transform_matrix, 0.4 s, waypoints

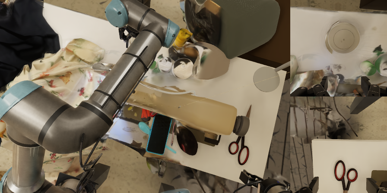R 309 -412 159, 20 0 -98, 0 100 0, 87. L 669 157 112, -38 -3 -92, 8 -100 0, 66. Camera 337 17 1088, 15 4 -99, 29 -96 0
right matrix: -0.979 0.004 0.204 0.309 0.004 1.000 -0.003 -0.412 -0.204 -0.002 -0.979 0.159; gripper: 0.087
left matrix: 0.921 0.081 -0.381 0.669 0.075 -0.997 -0.031 0.157 -0.382 0.000 -0.924 0.112; gripper: 0.066

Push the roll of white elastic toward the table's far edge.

right matrix: -0.979 0.004 0.203 0.309 0.004 1.000 -0.003 -0.412 -0.203 -0.002 -0.979 0.159
left matrix: 0.922 0.082 -0.378 0.672 0.076 -0.997 -0.031 0.156 -0.379 0.000 -0.925 0.146; gripper: 0.087
